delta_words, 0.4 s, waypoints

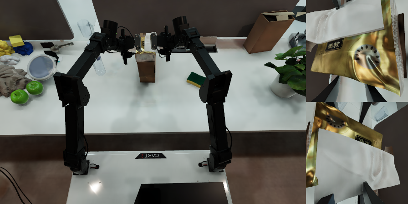R 17 625 706, -65 64 41, -4 -57 82, 35. L -100 634 701, 57 66 48, 6 56 -83, 35. Camera 835, 0 86 51, 100 0 0

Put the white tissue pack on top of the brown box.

R left 8 down 2 near 5 tipnear 1 ccw 1 tipleft 1 close 1 L right 14 up 3 near 5 cw 3 tipright 2 open 1
